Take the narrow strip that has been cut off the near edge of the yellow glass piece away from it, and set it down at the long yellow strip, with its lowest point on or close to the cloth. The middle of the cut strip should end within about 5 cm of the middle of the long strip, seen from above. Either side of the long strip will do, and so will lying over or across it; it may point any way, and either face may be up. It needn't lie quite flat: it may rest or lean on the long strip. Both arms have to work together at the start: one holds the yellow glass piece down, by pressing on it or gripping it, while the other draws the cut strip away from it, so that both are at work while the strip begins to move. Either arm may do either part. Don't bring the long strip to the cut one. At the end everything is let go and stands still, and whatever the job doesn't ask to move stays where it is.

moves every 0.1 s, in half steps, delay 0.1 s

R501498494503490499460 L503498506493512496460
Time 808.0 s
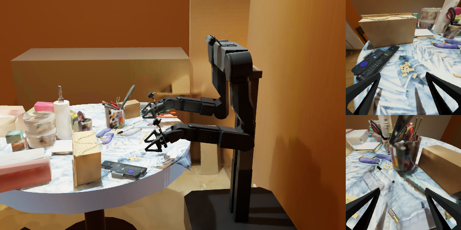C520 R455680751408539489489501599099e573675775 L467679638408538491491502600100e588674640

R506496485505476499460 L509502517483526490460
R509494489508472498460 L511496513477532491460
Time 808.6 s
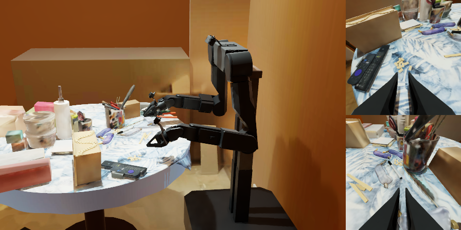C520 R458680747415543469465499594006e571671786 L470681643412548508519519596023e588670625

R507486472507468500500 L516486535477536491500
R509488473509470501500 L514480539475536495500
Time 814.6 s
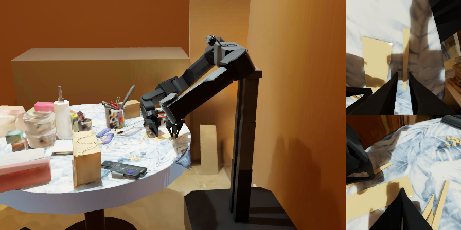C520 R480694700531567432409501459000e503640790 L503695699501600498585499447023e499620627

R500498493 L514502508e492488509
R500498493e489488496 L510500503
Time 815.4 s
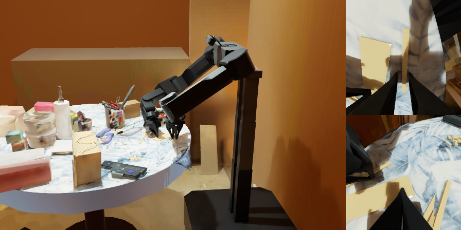C520 R480695700531567432409500459000e502638790 L504697699501600499585499447023e498618628

R499494495 L511496509
R500496496 L509496508
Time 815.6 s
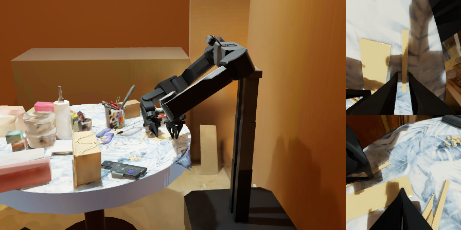C520 R480694700530567432409500459000e502638790 L504696699501600499584499446023e498618629

R502498497 L507498504
R502498497 L503500502
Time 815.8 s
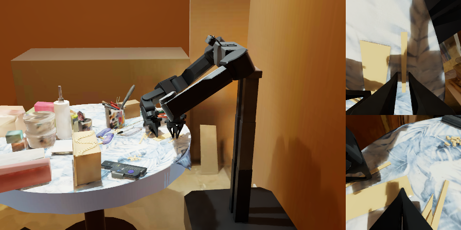C520 R480694700530567432409500459000e501638790 L504696700501600500584499446023e497618629

hold
hold
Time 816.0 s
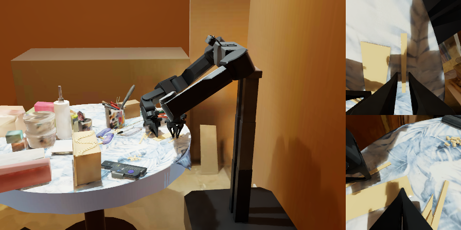C520 R480694700530567432409500459000e501638790 L505696700501600500584499446023e497618629

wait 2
R501502498 L501502498
R501504498 L501504498
R500506500 L501506498
R499510502 L501508498
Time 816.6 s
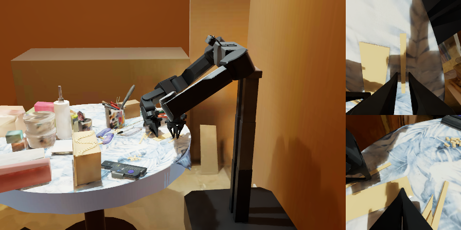C520 R480694700531567432409500459000e501638790 L505697700501600500584499446023e497618629

R501512503 L501510498
R500512504 L501512498
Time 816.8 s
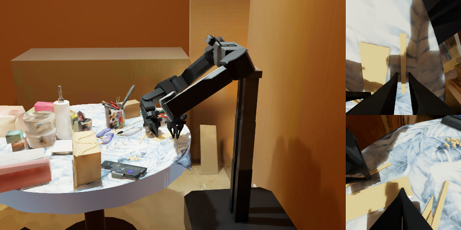C520 R480694700530567432409499459000e501638790 L505697700501600500584499446023e497618629

R500514504e494494499 L501514498
R499516506e494494499 L501516498
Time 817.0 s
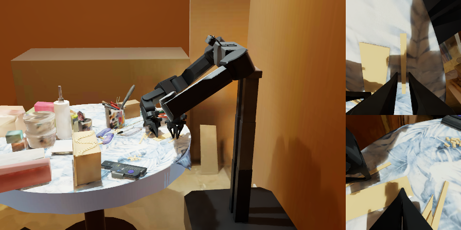C520 R480695699530566431409499459000e501638789 L505697700501600501584500445023e497618629

R497514510 L501512498
R495514509 L501510498
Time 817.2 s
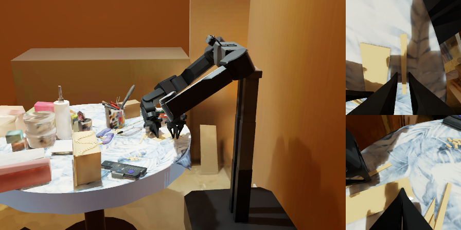C520 R480695699531566432409499458000e501637789 L505697700500600501583500445023e497618629

R495514509 L499510497
R495514509 L500510496
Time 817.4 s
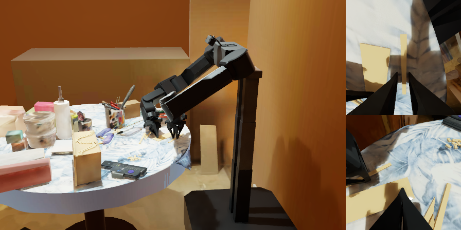C520 R480695699531566431409499458000e501637789 L505697700500600501583500445023e497618629

R495514509 L500510496
R495512509 L498508496e498496503
